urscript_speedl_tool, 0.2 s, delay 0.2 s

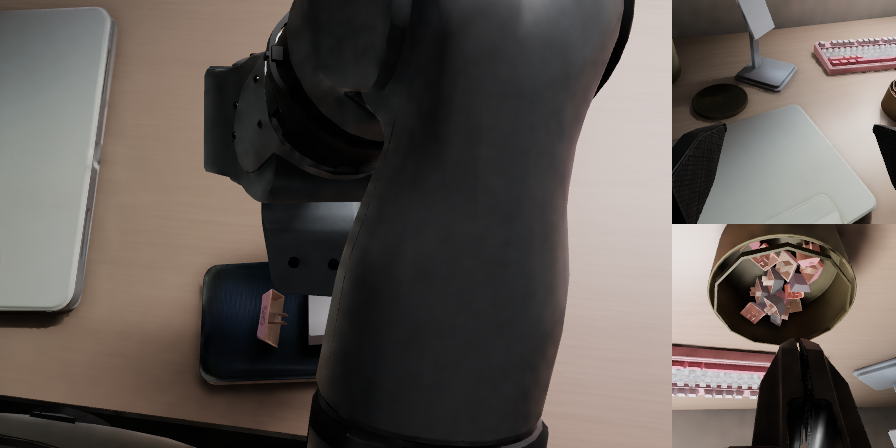R -130 606 275, 1 91 41, -99 -4 11, 0. L -459 518 231, 51 26 82, 86 -3 -52, 82. Camera 708, -22 92 32, 97 23 0

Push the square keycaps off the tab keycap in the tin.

speedl(in_tool([-0.020, 0.006, 0.037, 0.00, 0.01, 0.00]), a=5) # right
rq_move(255) # right
speedl(in_tool([0.000, 0.000, 0.000, 0.00, 0.00, 0.00]), a=5) # left
rq_move(0) # left
